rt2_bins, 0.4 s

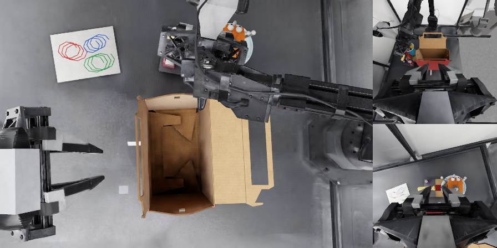R 214 -90 187, 56 -8 -82, -17 -98 -3, 31. L -26 81 377, 4 -76 -65, -100 -5 0, 29. Camera 1 -9 867, 6 -7 -100, -2 -100 7

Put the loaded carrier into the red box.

0 128 128 128 128 128 128 111 128 128 128 128 128 128 121
